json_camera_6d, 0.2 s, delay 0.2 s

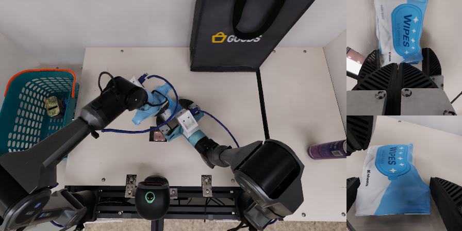R -9 -21 699, -56 -61 57, 80 -58 17, 93. L -36 -26 629, 29 9 95, 70 -70 -15, 0. Camera 702, -1 -28 -96
{"right": {"position": [-0.009, -0.021, 0.699], "rotation": [-0.226, -0.546, -0.807, 0.799, -0.578, 0.168], "gripper": 0.093}, "left": {"position": [-0.036, -0.026, 0.629], "rotation": [-0.655, -0.707, 0.267, 0.698, -0.701, -0.146], "gripper": 0.000}}

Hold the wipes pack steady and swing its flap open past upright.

{"right": {"position": [-0.008, -0.015, 0.705], "rotation": [-0.234, -0.559, -0.796, 0.799, -0.577, 0.170], "gripper": 0.093}, "left": {"position": [-0.032, -0.028, 0.628], "rotation": [-0.655, -0.705, 0.271, 0.692, -0.704, -0.158], "gripper": 0.000}}
